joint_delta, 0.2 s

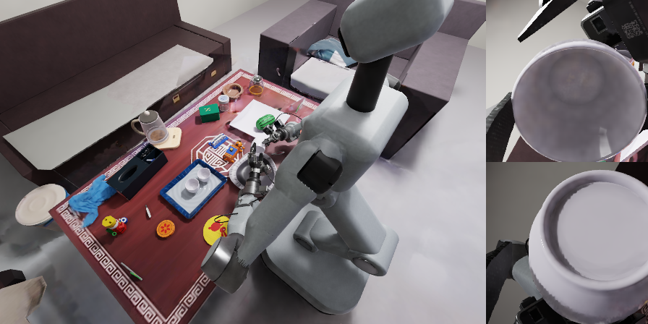R joints -52 44 -27 83 87 -10 -67, 307 1 226, 11 96 26, 49 17 -85, 88. L joints 50 -33 48 -102 39 -18 -45, 306 3 223, 53 -83 14, -35 -36 -87, 70. Camera -49 535 1035, 36 -43 -83, -76 -65 0

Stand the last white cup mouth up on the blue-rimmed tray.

R500500500497500500501501 L500500500500500500500487
